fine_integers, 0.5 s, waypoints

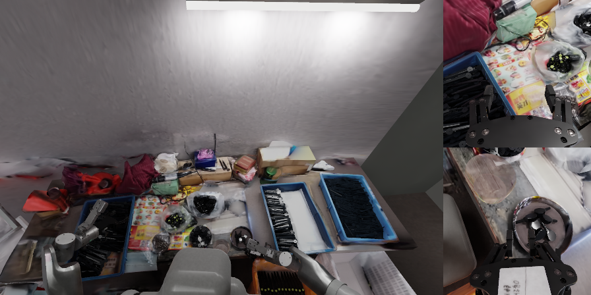R 323 -176 77, 42 66 -62, 91 -32 26, 20. L 360 436 258, 78 -30 -56, -35 -93 0, 70. Camera -89 -31 1218, 70 1 -71, 5 -100 4
32330,-17556,7710,-20256,-16272,-11845,2042,35983,43604,25846,25881,-4726,13769,6980

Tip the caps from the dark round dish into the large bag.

33704,-15185,2306,-18452,-17560,-11250,1978,35983,43604,25846,25881,-4726,13769,6980
